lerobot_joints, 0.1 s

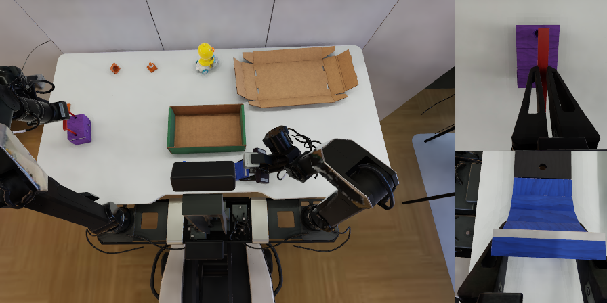R joints 37 99 -17 -26 40 -44, 147 -87 21, -3 76 -65, 100 5 1, 54. L joints 27 100 -78 48 -5 14, 297 465 124, 34 7 -94, 20 -98 0, 8. Camera -48 -36 820, 31 0 -95, -1 -100 0
{"right_j1.pos": 37.4, "right_j2.pos": 99.4, "right_j3.pos": -17.4, "right_j4.pos": -25.8, "right_j5.pos": 40.1, "right_j6.pos": -43.8, "right_grip.pos": 56, "left_j1.pos": 26.7, "left_j2.pos": 100.0, "left_j3.pos": -77.7, "left_j4.pos": 47.5, "left_j5.pos": -5.5, "left_j6.pos": 13.9, "left_grip.pos": 8}

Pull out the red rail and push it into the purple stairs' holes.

{"right_j1.pos": 37.4, "right_j2.pos": 99.4, "right_j3.pos": -17.4, "right_j4.pos": -25.8, "right_j5.pos": 40.1, "right_j6.pos": -43.8, "right_grip.pos": 13, "left_j1.pos": 26.9, "left_j2.pos": 99.8, "left_j3.pos": -77.2, "left_j4.pos": 47.1, "left_j5.pos": -5.6, "left_j6.pos": 14.1, "left_grip.pos": 0}
